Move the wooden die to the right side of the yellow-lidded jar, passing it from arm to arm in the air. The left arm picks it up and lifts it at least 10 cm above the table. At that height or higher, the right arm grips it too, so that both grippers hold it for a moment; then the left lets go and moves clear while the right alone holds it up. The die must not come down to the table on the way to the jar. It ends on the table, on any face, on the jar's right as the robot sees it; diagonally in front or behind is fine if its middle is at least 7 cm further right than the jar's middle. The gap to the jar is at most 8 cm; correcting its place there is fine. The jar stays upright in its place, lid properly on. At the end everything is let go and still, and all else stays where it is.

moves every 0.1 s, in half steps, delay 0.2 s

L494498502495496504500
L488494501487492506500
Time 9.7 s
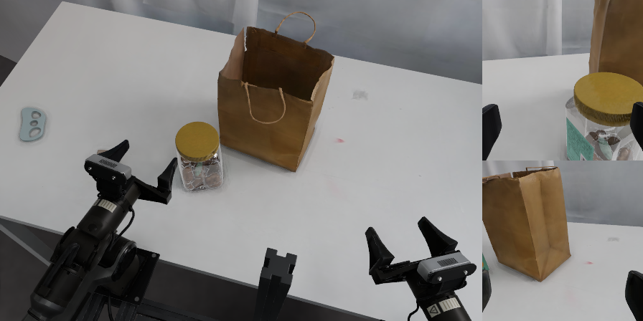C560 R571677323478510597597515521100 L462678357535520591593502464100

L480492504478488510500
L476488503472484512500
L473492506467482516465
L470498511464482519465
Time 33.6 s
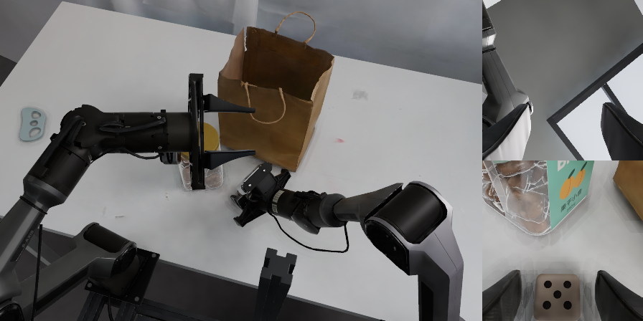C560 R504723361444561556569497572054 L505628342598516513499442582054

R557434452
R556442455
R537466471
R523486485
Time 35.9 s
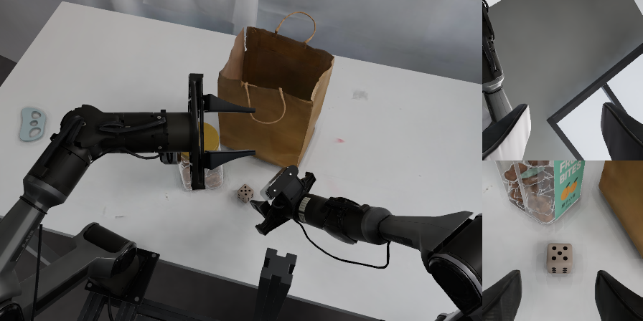C560 R514710352444561556569497572054 L505628342598516513499442582054

done
